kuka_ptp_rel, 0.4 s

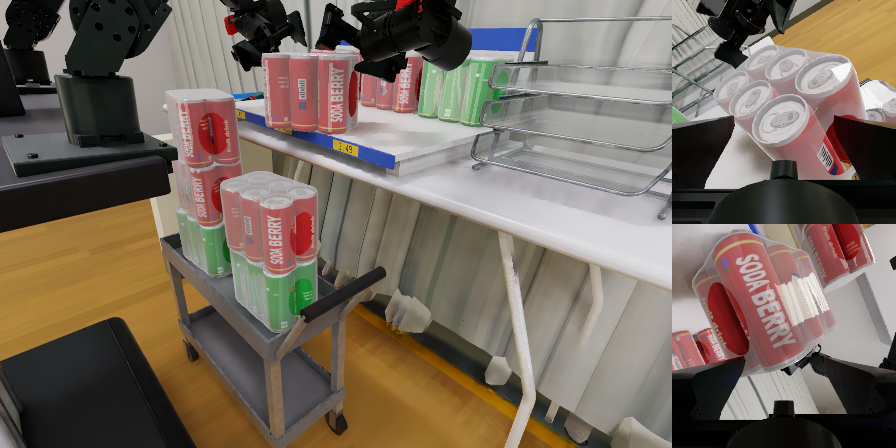R joints -10 128 88 -67 -76 -86, 399 -155 180, 8 96 -26, -90 19 40, 86. L joints -12 124 83 -26 68 -82, 399 6 182, -7 -94 -33, -87 22 -44, 86. Camera -86 -667 205, 61 65 -45, 73 -68 2

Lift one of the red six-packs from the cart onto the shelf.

R: PTP_REL {A1 0.24, A2 -0.05, A3 -0.10, A4 0.77, A5 0.17, A6 0.64}
L: PTP_REL {A1 0.40, A2 0.28, A3 0.13, A4 -0.64, A5 -0.26, A6 0.58}
